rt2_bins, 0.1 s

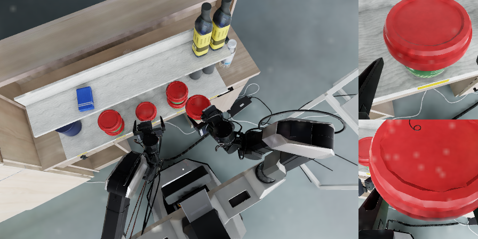R 305 -181 301, 92 11 -39, 12 -99 1, 75. L 415 -3 137, 88 -30 -37, -32 -95 0, 105. Camera 99 14 1117, 25 -14 -96, -48 -88 0

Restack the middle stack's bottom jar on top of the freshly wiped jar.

0 128 128 128 128 128 128 117 134 126 126 128 128 128 0
